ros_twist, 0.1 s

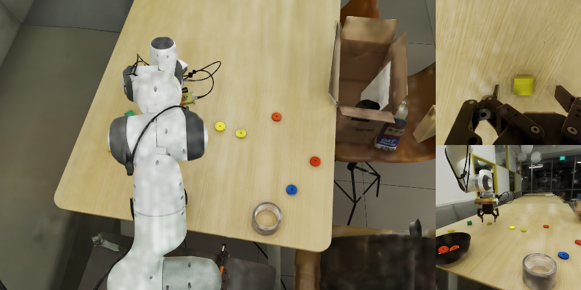R 658 214 17, -2 3 -100, -41 91 3, 88. Camera -206 -173 1297, 51 12 -85, 23 -97 0

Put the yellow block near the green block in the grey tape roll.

twist: {linear: {x: 0.000, y: 0.002, z: 0.004}, angular: {x: -0.03, y: 0.01, z: 0.00}}
gripper: {position: 0.088}
